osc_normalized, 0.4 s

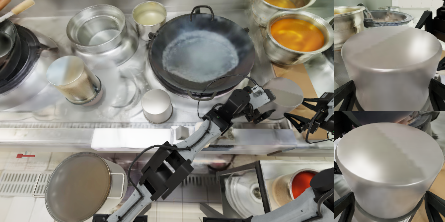R 421 -452 151, 70 61 -37, 67 -74 4, 87. L 449 -345 154, 36 -92 -17, -93 -37 -2, 89. Camera 152 -2 709, 42 5 -91, 2 -100 -5

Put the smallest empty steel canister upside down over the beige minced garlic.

[0.003, -0.001, -0.067, 0.000, 0.006, 0.000, -0.76, 0.007, 0.002, -0.064, 0.000, 0.000, 0.000, -0.76]
